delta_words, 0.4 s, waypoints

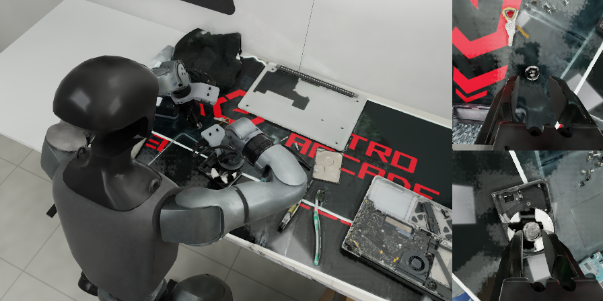R -1 841 523, -15 96 25, 83 -1 56, 22. L -79 832 680, 28 96 -6, -19 0 -98, 36. Camera 864, 0 82 57, 100 0 0

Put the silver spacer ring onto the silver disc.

R down 5 near 2 tipaway 0 close 11 L right 0 tipaway 0 close 1
